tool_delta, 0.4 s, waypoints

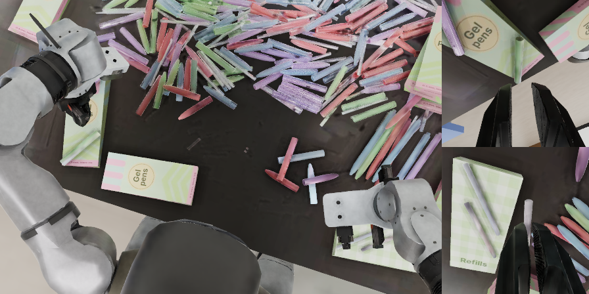R 233 875 42, -4 100 1, -9 -2 100, 5. L -221 851 186, -9 93 -36, 66 -22 -72, 16. Camera 951, 0 99 16, 100 0 0

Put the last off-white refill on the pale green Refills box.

R464447508504493479495 L499500500501500500499
